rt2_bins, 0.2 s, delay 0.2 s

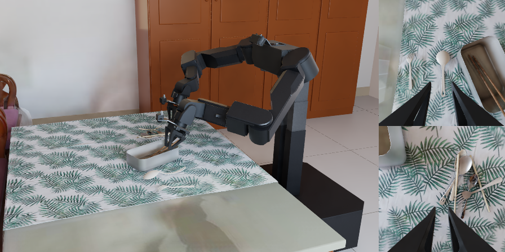R 436 -194 89, 36 8 -93, 26 -97 2, 24. L 573 183 127, 50 5 -87, 3 -100 -4, 40. Camera 1042 1681 782, -33 -88 -34, -94 35 0

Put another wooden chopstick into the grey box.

0 120 115 125 128 126 127 192 128 128 128 128 128 128 151
